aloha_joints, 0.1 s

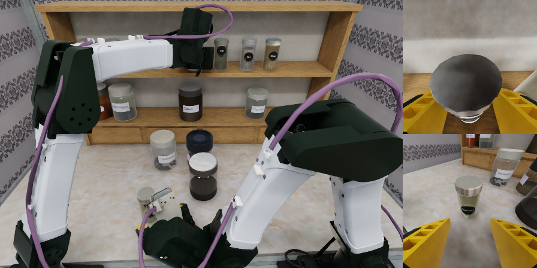R joints 91 113 43 33 54 30, 117 99 49, 78 50 -36, 55 -84 3, 66. L joints -37 117 112 -16 -35 -12, 513 3 315, 95 -4 -30, -5 -100 -2, 61. Camera -229 12 530, 82 -3 -57, -4 -100 0
[-0.647, 2.041, 1.952, -0.273, -0.612, -0.205, 0.65, 1.596, 1.970, 0.748, 0.581, 0.938, 0.516, 0.71]

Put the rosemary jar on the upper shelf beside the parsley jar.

[-0.655, 2.007, 1.919, -0.258, -0.628, -0.212, 0.67, 1.575, 1.990, 0.740, 0.722, 0.893, 0.427, 0.71]
